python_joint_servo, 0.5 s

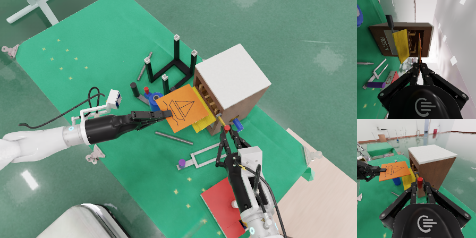R joints 57 -54 -22 64 -73 -56 11, 547 -53 248, 53 77 -35, 83 -56 0, 17. L joints -12 66 19 -73 6 40 -23, 462 102 233, 87 -49 -3, 3 -1 100, 3. Camera 307 -105 895, 24 25 -94, 72 -69 0
right.servo_j([0.990, -0.942, -0.384, 1.121, -1.268, -0.985, 0.184])
right.gripper.move(0.017)
left.servo_j([-0.210, 1.146, 0.330, -1.266, 0.104, 0.690, -0.403])
left.gripper.move(0.003)

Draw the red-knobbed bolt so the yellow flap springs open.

right.gripper.move(0.000)
left.servo_j([-0.236, 1.161, 0.338, -1.224, 0.109, 0.708, -0.403])
left.gripper.move(0.000)
